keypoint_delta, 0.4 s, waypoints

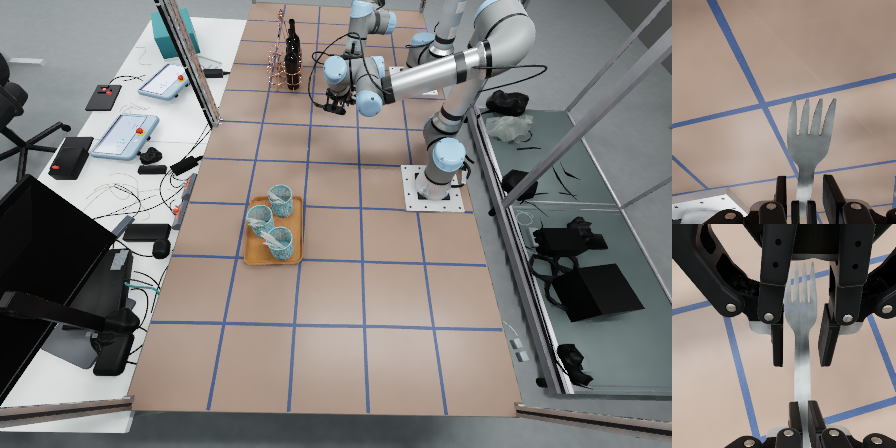R 83 812 1086, -10 94 -33, -96 0 28, 10. L 69 805 1038, 17 82 55, -95 0 30, 28. Camera 1026, 4 87 49, 100 -4 0

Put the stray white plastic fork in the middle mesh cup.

R500500500491500503509500497 L499505500527500490474500507
